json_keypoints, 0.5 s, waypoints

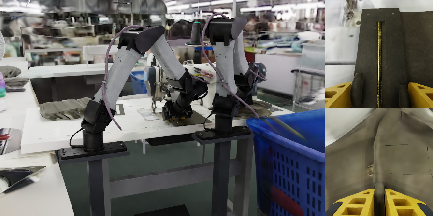R 225 -423 48, 73 -28 -62, -36 -93 -1, 9. L 261 -143 15, 74 -1 -67, -2 -100 -2, 54. Camera -964 352 418, 91 -33 -27, -34 -94 0
{"right": {"points": [137.6, -389.7, 123.2, 230.4, -409.8, 48.4, 220.0, -436.5, 48.2]}, "left": {"points": [172.1, -142.7, 95.2, 260.2, -180.4, 14.0, 261.8, -106.2, 15.1]}}

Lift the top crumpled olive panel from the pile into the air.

{"right": {"points": [137.6, -389.7, 123.2, 228.8, -413.8, 48.4, 221.6, -432.5, 48.2]}, "left": {"points": [176.4, -141.4, 112.2, 263.8, -178.4, 30.3, 264.9, -105.7, 30.9]}}
